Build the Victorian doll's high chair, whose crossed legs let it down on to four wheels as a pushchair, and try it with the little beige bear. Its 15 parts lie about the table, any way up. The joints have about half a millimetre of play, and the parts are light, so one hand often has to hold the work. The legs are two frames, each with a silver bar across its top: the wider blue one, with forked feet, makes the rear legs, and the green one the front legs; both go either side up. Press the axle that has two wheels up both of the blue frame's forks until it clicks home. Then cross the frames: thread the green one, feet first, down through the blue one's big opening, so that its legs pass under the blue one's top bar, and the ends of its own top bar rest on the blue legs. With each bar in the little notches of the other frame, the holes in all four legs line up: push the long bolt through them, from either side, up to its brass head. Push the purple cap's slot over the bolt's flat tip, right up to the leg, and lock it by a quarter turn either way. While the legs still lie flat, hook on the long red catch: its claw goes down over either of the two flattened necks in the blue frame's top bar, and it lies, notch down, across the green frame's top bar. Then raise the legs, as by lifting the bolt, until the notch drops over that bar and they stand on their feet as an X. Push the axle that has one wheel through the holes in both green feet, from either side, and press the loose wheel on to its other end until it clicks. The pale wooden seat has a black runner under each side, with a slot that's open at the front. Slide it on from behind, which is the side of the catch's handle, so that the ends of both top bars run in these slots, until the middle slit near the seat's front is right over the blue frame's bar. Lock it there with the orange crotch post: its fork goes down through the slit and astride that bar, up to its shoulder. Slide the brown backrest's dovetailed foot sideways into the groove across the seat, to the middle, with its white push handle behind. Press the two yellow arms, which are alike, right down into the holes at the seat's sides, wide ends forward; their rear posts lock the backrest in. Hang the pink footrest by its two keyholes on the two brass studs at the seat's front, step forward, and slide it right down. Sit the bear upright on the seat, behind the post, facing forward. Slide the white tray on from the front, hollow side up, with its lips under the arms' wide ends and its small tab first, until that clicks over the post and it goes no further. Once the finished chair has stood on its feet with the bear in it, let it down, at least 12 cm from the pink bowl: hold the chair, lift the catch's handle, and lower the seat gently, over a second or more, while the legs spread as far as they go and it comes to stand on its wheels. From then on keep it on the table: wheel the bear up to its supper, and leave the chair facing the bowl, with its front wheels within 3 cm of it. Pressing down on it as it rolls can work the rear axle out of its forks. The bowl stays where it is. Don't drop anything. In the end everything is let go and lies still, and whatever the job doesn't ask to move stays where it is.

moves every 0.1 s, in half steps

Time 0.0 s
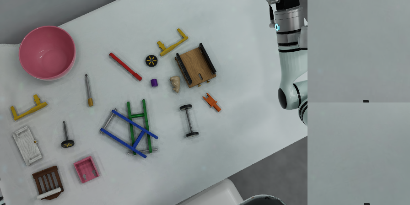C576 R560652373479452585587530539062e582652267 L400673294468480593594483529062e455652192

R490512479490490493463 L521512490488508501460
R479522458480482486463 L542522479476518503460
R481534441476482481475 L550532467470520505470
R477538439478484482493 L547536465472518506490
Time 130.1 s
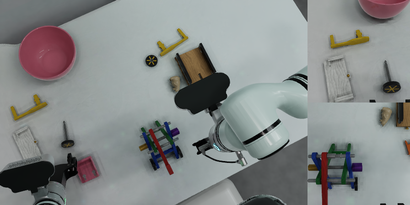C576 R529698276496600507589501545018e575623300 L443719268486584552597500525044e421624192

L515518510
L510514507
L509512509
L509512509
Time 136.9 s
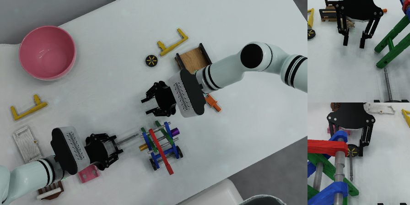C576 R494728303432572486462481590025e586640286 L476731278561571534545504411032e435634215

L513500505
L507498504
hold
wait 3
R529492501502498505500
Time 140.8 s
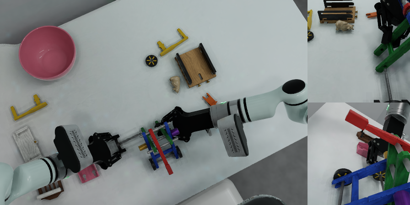C576 R501725287410542486463447576013e592651266 L477731279562571534545503411032e435634215

R502502501501500498488
R502500501500500500488
hold
hold
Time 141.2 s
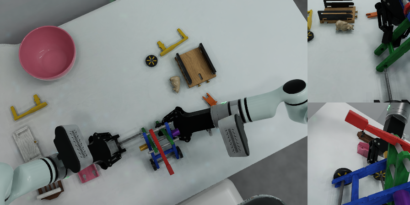C576 R501725287410542486463447576013e592651266 L477731279562571534545503411032e435634215

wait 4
L504502502
L509502505
L515500505
L517500506
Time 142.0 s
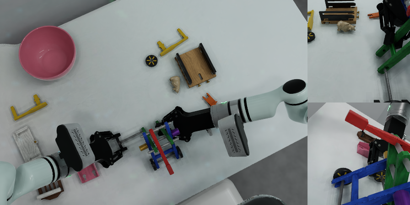C576 R501725287410542486463446576013e592651266 L478731280561571535546504411032e435634215

L513500502
L509500500
L510500498
L509498500
L509498500
L509498500
L509500500
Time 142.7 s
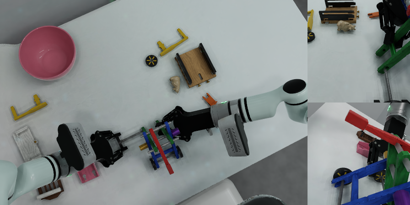C576 R501725287410542486463446576013e592651266 L478731280561571535546504411032e435633216

L509500500
L507498499
L507496499
L507496499
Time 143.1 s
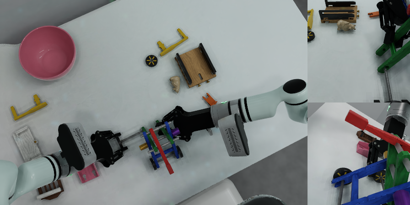C576 R501725287410542486463446576013e592651266 L478732280561571535546504411032e435634216

L507496499
L507496499
L504498500
L500500500
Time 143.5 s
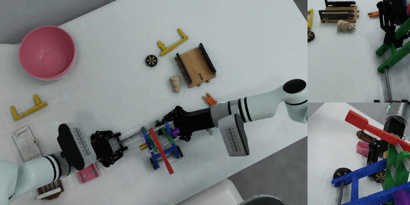C576 R501725287410542486463446576013e592651266 L478732280561571535546504411032e436634216

hold
hold
hold
hold
L498500499
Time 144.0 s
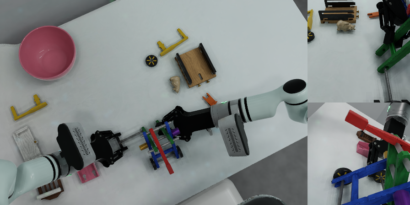C576 R501725287410542486463446576013e592651266 L478732280562571534545504411032e436634216

L496500498
L496500498
hold
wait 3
L498498499499502502490
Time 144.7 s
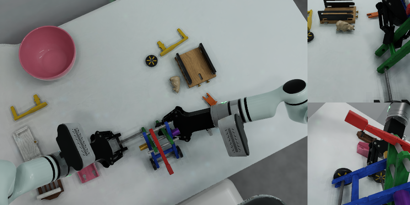C576 R501725287410542486463446576013e592651266 L478732280562571534545503411032e436634217

L500498500
L502498501499504502490
L501502503
L506502505
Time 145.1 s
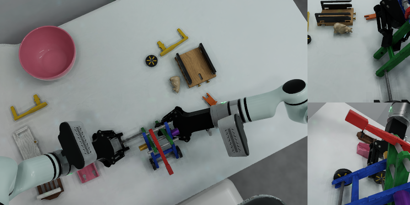C576 R501724287410542486463446576013e592651266 L480731280563571533543503410032e436633217

L504502505
hold
L496502500
L496502500
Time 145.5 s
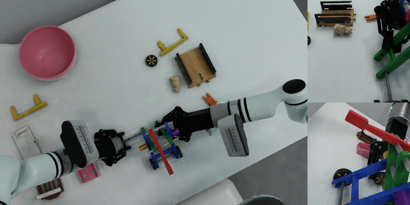C576 R501724287410542486463446576013e592651266 L481731281563571533543503410032e437633218

L496502500
L496502500
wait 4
L505502503
L513502505502498501490
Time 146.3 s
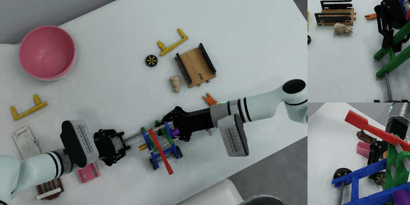C576 R501725287410542486463446576013e592651266 L481731281562571533544503410032e437633218

L521500508
L521500508
L518500509
L520500510
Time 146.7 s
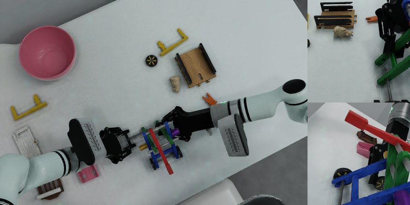C576 R501725287410542486463446576013e592651266 L484731282562571533544504410032e437634218

L514500507
L512500506
L514500507
L512500506
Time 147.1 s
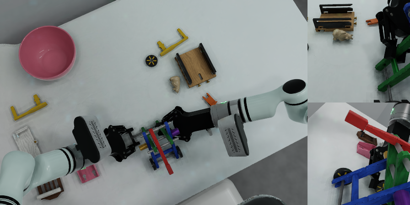C576 R501725287410542486463446576013e592651266 L486731283562571533544504410032e438634219

L512500506
L514500507
L512500506
L507500504
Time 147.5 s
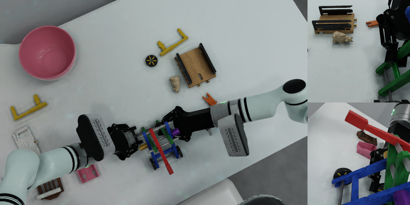C576 R501725287410542486463446576013e592651266 L488731284562571533544504410032e438634220

L504500502
L504500502
L504500502
L504500502
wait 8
L500500500
L498500499
L496500498
L493500496
L495500497
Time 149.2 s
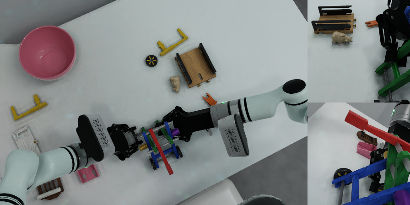C576 R501725287410542486463446576013e592651266 L488731284562571533544504410032e438634219

L496500498
hold
L496500498
L496500498
L496500500
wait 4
L499500502
L504500502499500502490
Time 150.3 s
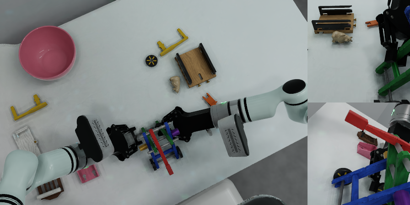C576 R501725287410542486463446576013e592651266 L488731284562571533544504410032e438634219

L509500505
L512500506
L511500505
L510500503
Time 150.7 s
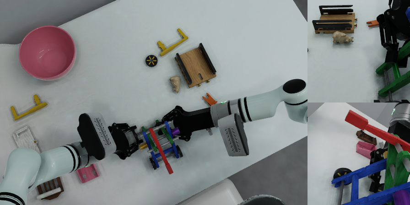C576 R501725288410542487464446576013e592651266 L488731285561572533544504410032e438633220

L506500501
L506500501
L506500501
L506500501
L506500501
L506500501
L506500501
L506500501
L506500501
L506500501
L506500501
L503500499
L498500499
L495500497
L491500495
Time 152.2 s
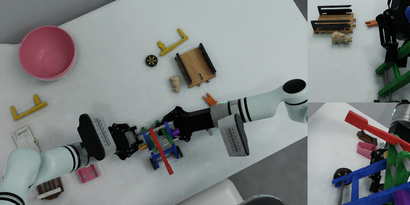C576 R501725287410542486463446576013e592651266 L488731284561572533543504410032e438633220

L492500498
L494500499
L496500500
L496500500
L496500500
hold
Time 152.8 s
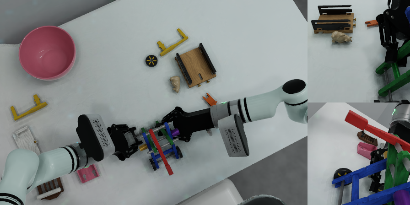C576 R501725287410542486463446576013e592651266 L488731284562572533544504410032e438633220

hold
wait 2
L500498500499500502490
L505498503
L511498505
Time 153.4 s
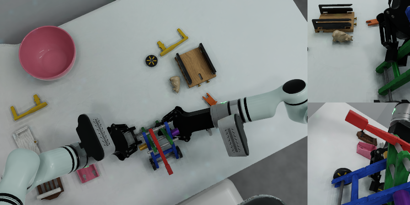C576 R501725287410542486464446576013e592651266 L487731284561572533544504410032e437633220

L515498505
L512498504
L510498503
L508498502
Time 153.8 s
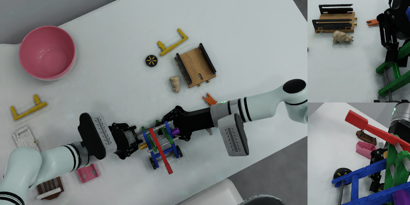C576 R501725288410542487464446576013e592651266 L488731285560573533544504410032e438633220

L509498500
L509498500
L506500501
L506498501
L506498501
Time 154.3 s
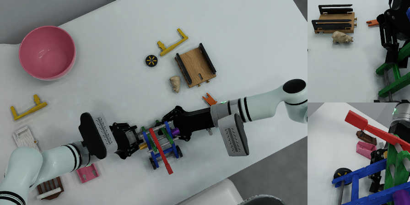C576 R501725287410542487464446576013e592651266 L488731285560573533544504410032e438633220

L504498500
hold
hold
hold
L510498503
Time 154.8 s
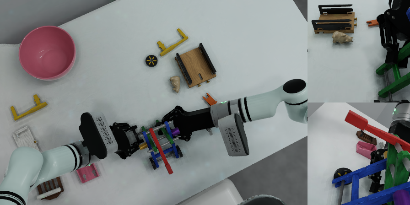C576 R501725288410542487464446576013e592651266 L489731285560573533544504410032e438633220

L513498505
L517498506
L521498508
L512500506
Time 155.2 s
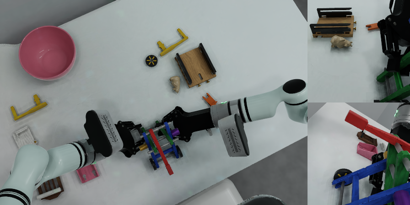C576 R501724287410542486463446576013e592651266 L492731286561572533544504410032e439633221

L510500507
L504502505
L505500503
L504500502
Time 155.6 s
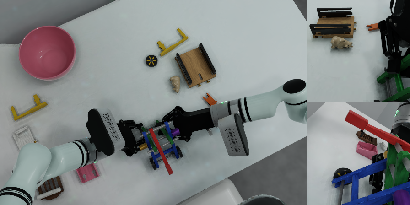C576 R501725287410542486463446576013e592651266 L492731286560573533544504410032e439633222

L504500502
L504500502
L504500502
L504500502
L504500502
L504498502
L504498502
L504500502
L504500502
L504498502
R499500497500500500514 L504498502500502500514
R499500497500500500508 L504500502500502500508
R500500500500500500506 L504500500500500500506
R503502508 L496504495
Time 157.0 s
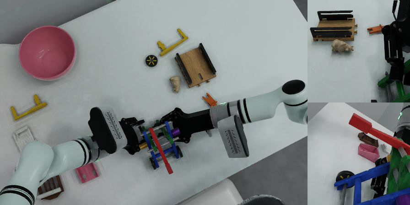C576 R501725286410542486463446576021e592651265 L494730287561572533544504410040e440633223

R502502505 L496502494
R500500504 L495502497
R500500504 L496502498
hold
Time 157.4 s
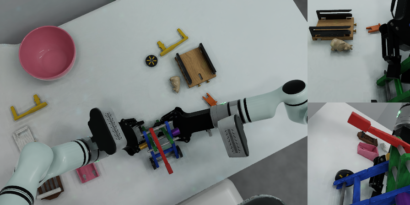C576 R501725287410542486463446576021e592651265 L493731287561572532544504410040e440633222

R516492504 L491492495
R533486506 L484482492
R546484510495504493524 L476474490
R547482513489508490524 L472470488
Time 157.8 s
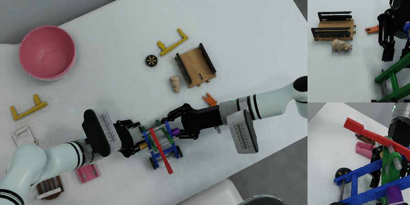C576 R507721289411543487464450579035e598650264 L490727285561572532544503410040e435630221

R536486525487516486516 L479482492
R527494534480520481500 L490494497
R515494541481522479500
R512496547483522480500
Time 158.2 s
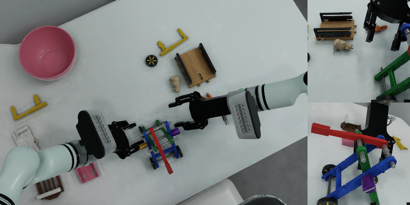C576 R512720297416553494472467590044e606646265 L488725284561573532544504410040e433628219

R508498547484522483500
R506500550484524483500
R501500550484524483500
R501500552484524483500 Le502508492
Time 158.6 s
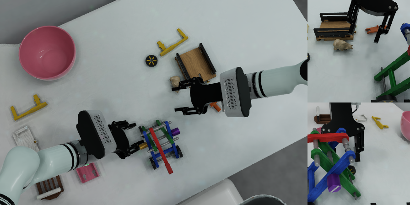C576 R513720307422563501488484598044e608642271 L488725284560573532544504410040e433628219

R500500554485524486500 Le502508492
R498502553487524486500
R498506548488524487500 L504500500
R494504542490520488500
